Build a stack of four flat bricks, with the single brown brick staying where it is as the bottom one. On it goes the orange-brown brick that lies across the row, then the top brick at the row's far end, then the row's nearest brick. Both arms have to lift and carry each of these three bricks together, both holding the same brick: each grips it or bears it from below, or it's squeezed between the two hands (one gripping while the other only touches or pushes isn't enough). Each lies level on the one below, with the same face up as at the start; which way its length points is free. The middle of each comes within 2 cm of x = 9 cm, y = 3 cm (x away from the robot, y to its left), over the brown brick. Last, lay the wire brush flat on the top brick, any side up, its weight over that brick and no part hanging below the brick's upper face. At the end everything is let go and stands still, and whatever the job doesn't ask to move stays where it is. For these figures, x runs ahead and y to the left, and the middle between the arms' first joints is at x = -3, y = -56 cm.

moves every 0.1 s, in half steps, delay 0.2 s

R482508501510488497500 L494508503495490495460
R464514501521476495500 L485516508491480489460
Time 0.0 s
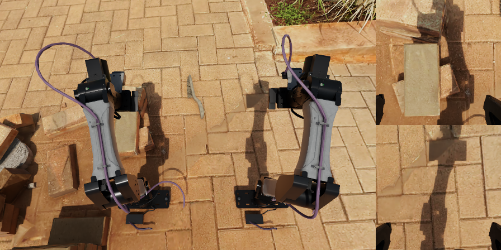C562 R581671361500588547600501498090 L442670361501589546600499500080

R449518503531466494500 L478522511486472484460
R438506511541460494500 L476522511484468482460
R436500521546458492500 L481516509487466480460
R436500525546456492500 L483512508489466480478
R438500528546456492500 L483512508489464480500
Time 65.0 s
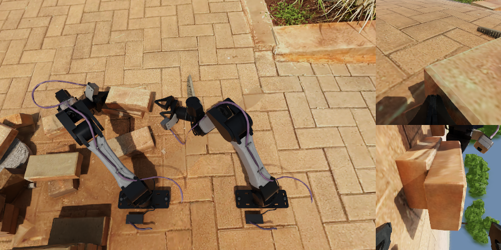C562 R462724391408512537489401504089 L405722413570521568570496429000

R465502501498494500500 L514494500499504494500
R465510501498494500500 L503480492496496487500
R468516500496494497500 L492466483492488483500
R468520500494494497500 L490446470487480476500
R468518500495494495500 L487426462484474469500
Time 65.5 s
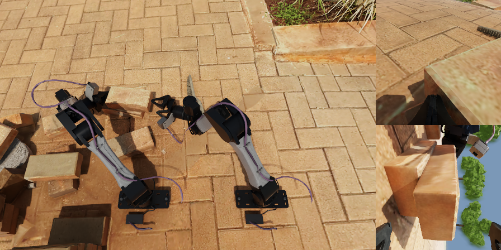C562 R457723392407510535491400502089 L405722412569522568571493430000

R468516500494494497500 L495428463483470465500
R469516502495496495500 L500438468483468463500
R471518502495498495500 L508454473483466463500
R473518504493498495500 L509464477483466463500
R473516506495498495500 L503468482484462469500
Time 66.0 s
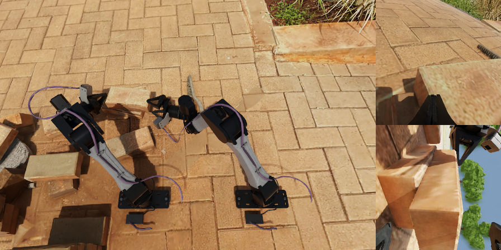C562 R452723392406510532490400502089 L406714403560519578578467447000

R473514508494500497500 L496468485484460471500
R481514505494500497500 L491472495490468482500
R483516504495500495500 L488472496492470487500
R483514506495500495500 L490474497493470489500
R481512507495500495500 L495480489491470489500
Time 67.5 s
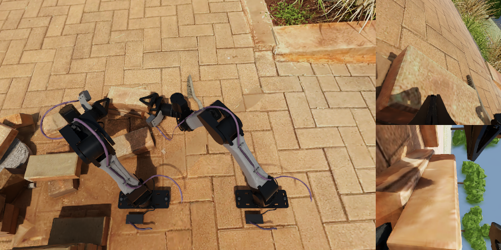C562 R445722394406510531490401502089 L411709394538522590570430488000

R496514501 L494490503505492509500
R496508499 L494488501505494507500
L496490501503496506500
L496492501
hold
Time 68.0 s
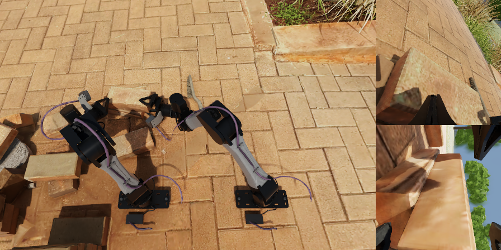C562 R444725394406513532488401504089 L410708395534522591572432489000

hold
hold
R502494500504500513460 L507500493493490489540
R502492500507500523460 L512500484487480480540
R501482504496500526460 L517498480482472469540
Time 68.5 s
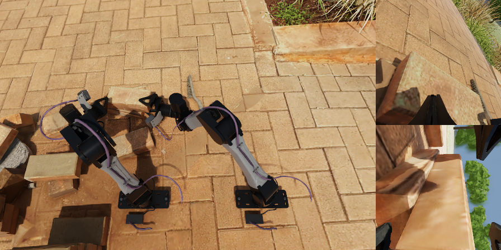C562 R444724394406512532489401505070 L410708395533522592573432490014

R503474506481500520460 L512494484480466467540
R505470509466500515460 L508500489477464462536
R506464513453500516460 L506508489475462460517
R506458517445502517460 L505516491472460458500
R505456519439502516490 L507522493470460455500
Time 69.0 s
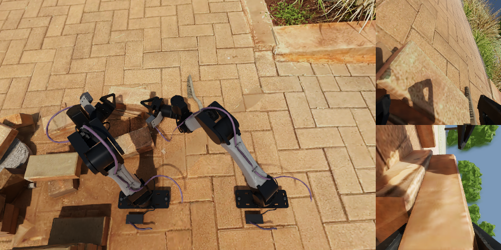C562 R444724394405505531497400507051 L415705392521527594561421509081

R507456521435502515490 L508526497470458455500
R507456523433502515490 L508530501470458455500
R507458523436502513490 L508534501470460457500
R505462521440502512490 L504534501473462462500
R505466519446504509490 L500528500476466466500
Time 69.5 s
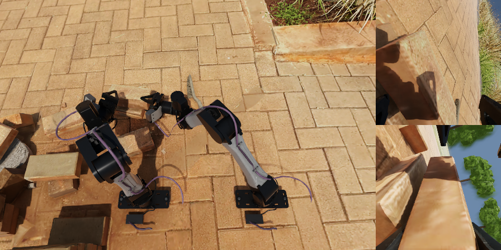C562 R444719397404506529504406535051 L419706393507538592535413534081

R506472515459504506490 L498522502478468471500
R506476513469504504490 L499516504480470471500
R507480511478504501490 L501510508482470473500
R507480509482504501490 L497502508487476480500
R507482509484504500490 L491500505492482487500
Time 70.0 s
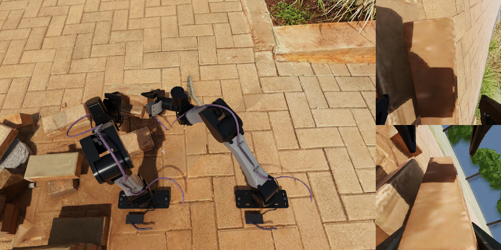C562 R444717398404507528507412547051 L422710393501548588516413547081

R507482509484504500490 L488498502495488493500
R505484507486504500490 L488498502497492495500
R504486503492502501490 L492496503499496496500
R502488498 L493494505
R503490496 L494494503
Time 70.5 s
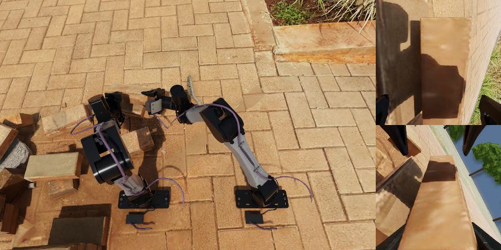C562 R444716399405510530507416553051 L422711393498551586509414551081

R501490496 L496498501
R503490496
R501492496
R501492496
R503492496
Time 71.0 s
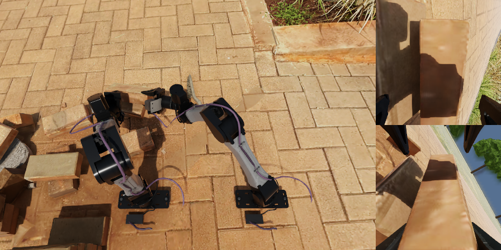C562 R444716400405511530508416554051 L421710394498551586508414551081

R503492496
R501492494 L497504518496504501500
R503492496 L495506534492510503500
R503492496 L496518546492510503500
R503492494 L502536543492508503500
R503492494 L509544523492506501500
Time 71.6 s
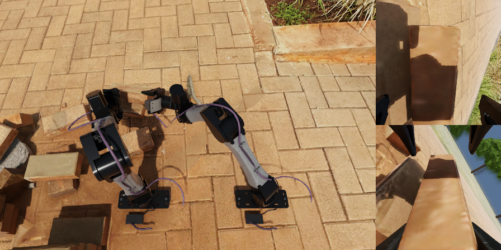C562 R444716400405511530508416554051 L419709400498552586509415552081

R501492494 L511540522494506501500
R503492494 L507524525
R503492496 L502518529
R501492494 L503514523
R503492494 L503514519
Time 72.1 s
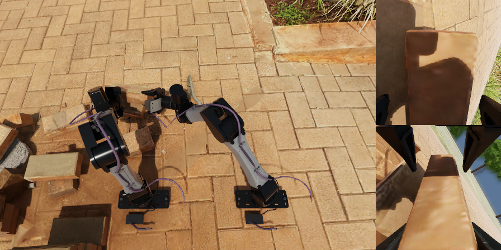C562 R444716400405511530508416554051 L420714404501555584509417555081

R503492494 L503512519
R503492496 L503514521
R501492494 L503516523
R503492494 L503516521
R503492496 L502512514
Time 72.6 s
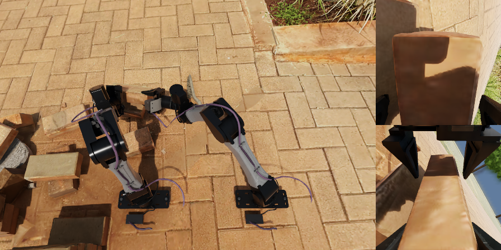C562 R444716400405511530508416554051 L420716406501555584510417554081

R503492494 L503510510
R503492494 L503508506
R503492496 L503508506
R503492494 L503508506
R503492494 L503510506
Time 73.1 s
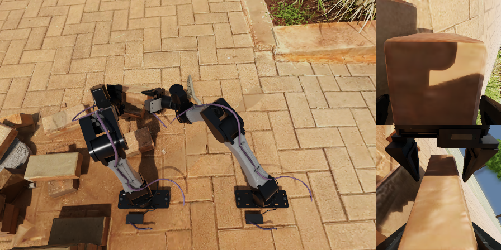C562 R444716400405511530508416554051 L420716407501554584511417554081

R503492494 L503508505
R503492494 L502504502
R503492496
R503492496
R503492494
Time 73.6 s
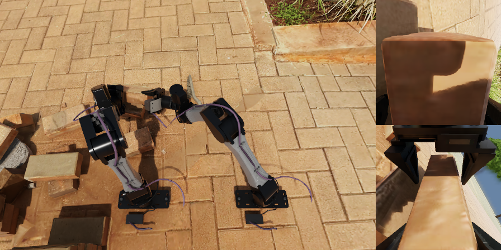C562 R444716400405511530508416554051 L420717408501554584511416554081

R503492494
R503492494
R503488496506498503490 L500498502500500500460
R500484498505498505490 L499496504502500500460
R500474500509500505490 L499488508504500501460
R500466502511500508490 L497482508506500503460
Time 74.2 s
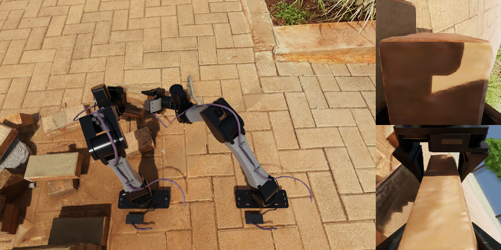C562 R444716400405511530508416554051 L420716409501553585512416553050

R499448506515502510490 L496466516512500504460
R499432510518504513490 L493448521517500506460
R498414514522506515490 L492426525521502507490
R498394516524506519490 L492406531527502510490
R496392512524504517490 L492400531527502510490
R497388510524504517490 L490394529527500510490
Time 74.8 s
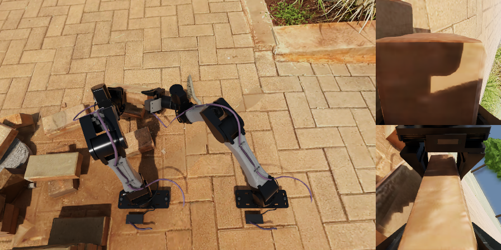C562 R444716400406511531508417555051 L420716409501554584512416553050

R497384510524502517490 L490388529529500510490
R497382508524502517490 L490384529531500510490
R497380508524500517490 L490378527531500508490
R497376506526500518490 L490372527533500509490
R495372505526498518490 L490366525533502509490
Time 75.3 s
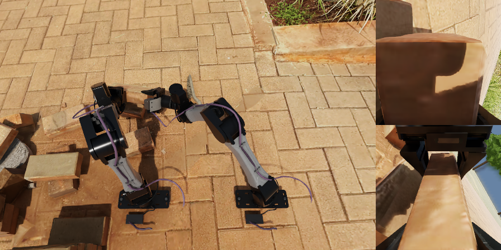C562 R444716400406513532507418557051 L420716409501556583512418555050

R495370503526498518490 L488360525535502509490
R495368503526496518490 L490356525535502509490
R495370503527496520490 L492358525537502509490
R495372503529496520490 L494358525539502512490
R494370501529494520490 L492356525539502512490
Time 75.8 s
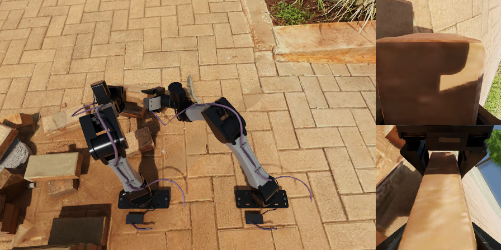C562 R445715400407516532506419559051 L421716409502558581511419558050

R494370501529494520490 L492354525539502512490
R494372501529494520490 L490356525539502512490
R494374501529494522490 L492356525539502512490
R494374501529494522490 L492356525539502512490
R494376501529494522490 L492358525541502512490
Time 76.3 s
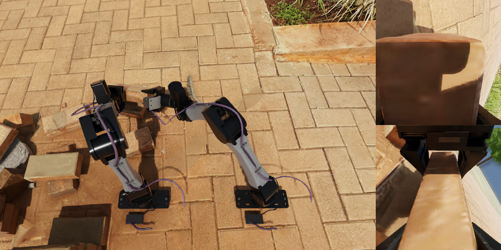C562 R445715400407517532506420559051 L421715409502559581511420558050

R494380503531496523490 L490358525541502512490
R492382501529496522490 L492360527539502512490
R492386503529496522490 L492362529538504513490
R493392505527498520490 L494368531537506511490
R493398507526498518490 L496378532533506511490
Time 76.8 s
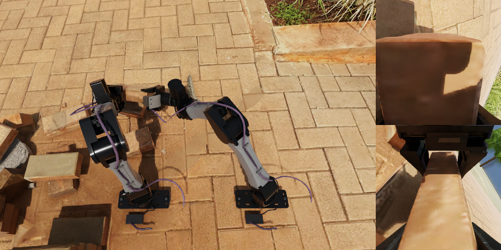C562 R445711399406518530504421561051 L421712407500560580509420560050

R495402509524500517490 L496384528529506510490
R493404509524500516490 L496388526527506510490
R492404511526500516490 L494388525527506510490
R492404513526500516490 L494390525527506510490
R492406515528502516490 L494392525527506510490
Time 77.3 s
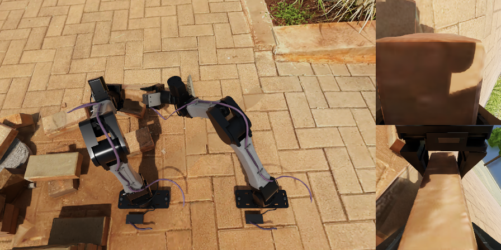C562 R445708398406521528502424565051 L421710405501564577507423564050

R492410517528502514490 L497396524525506510490
R492414517530502516490 L496400526527506510490
R491418519532502517490 L494402527529506510490
R491420521534502517490 L496404530531506510490
R491422521536502517490 L496404532533506511490
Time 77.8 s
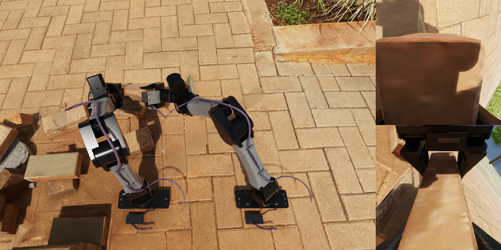C562 R446706397406524526500426568051 L421709404502567574505426567050

R491420521536504517490 L496404532533506511490
R493422521536504517490 L495402534533508513490
R493428521534504517490 L498410532531508512490
R496440518530504516490 L500426528527508510490
R498458514524504514490 L503450525521508507490
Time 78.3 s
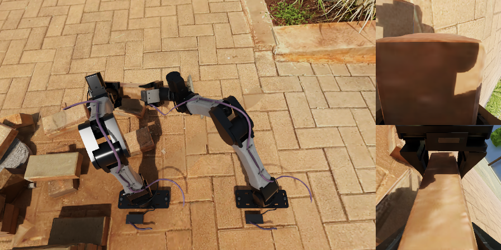C562 R445701398406521527502423564051 L420703405500564577506423563050

R501478508517504508490 L503474519514506504490
R501490504509502505490 L504492513508506501490
R502496502507500505490 L503500506
R500498500505500505490 L503502505
R500496500505500505490 L505502505
